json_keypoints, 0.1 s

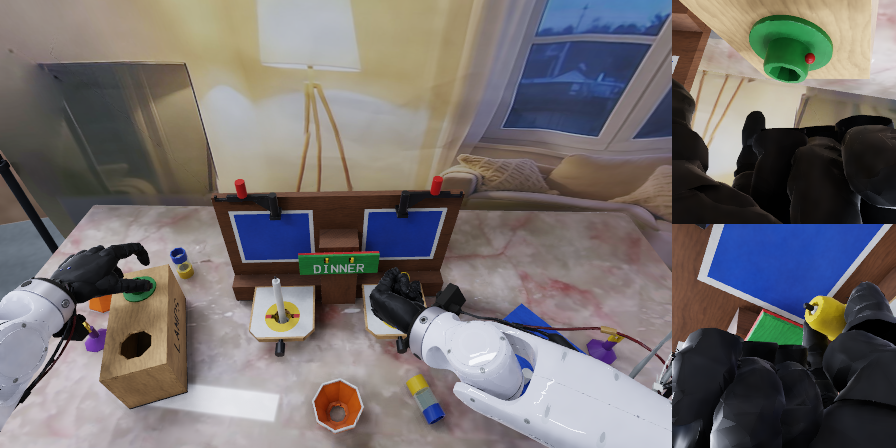R 501 -120 162, 79 -36 -50, -42 -91 -1, 18, tips -11 -134 178, -10 -166 180, -18 -134 104, -4 -136 98, 14 -135 95. L 489 362 181, 36 -79 -50, 91 42 0, 44, tips 0 125 198, 4 181 187, 1 131 108, 14 131 99, 30 132 94. Camera 84 -9 723, 71 2 -70, 3 -100 0
{"right": {"points": [407.1, -76.5, 222.5, 509.3, -102.6, 162.3, 493.3, -137.0, 162.0], "thumb": [-11.1, -133.6, 178.1], "index": [-10.2, -165.8, 179.5], "middle": [-17.9, -134.0, 104.1], "ring": [-4.0, -136.0, 97.9], "little": [13.6, -134.6, 95.2]}, "left": {"points": [445.4, 456.7, 241.1, 517.7, 375.4, 181.3, 460.1, 348.7, 181.6], "thumb": [0.4, 124.7, 198.4], "index": [4.1, 181.1, 186.6], "middle": [0.8, 130.6, 108.2], "ring": [13.9, 130.9, 98.7], "little": [30.2, 131.5, 93.9]}}

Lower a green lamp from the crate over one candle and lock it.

{"right": {"points": [412.6, -63.4, 219.5, 504.8, -111.1, 158.4, 493.9, -127.9, 158.3], "thumb": [-10.8, -133.2, 178.1], "index": [-10.3, -166.0, 179.6]}, "left": {"points": [445.3, 456.7, 241.0, 518.8, 376.0, 181.3, 459.1, 348.2, 181.6], "thumb": [0.7, 124.8, 198.3], "index": [4.4, 180.7, 186.5]}}
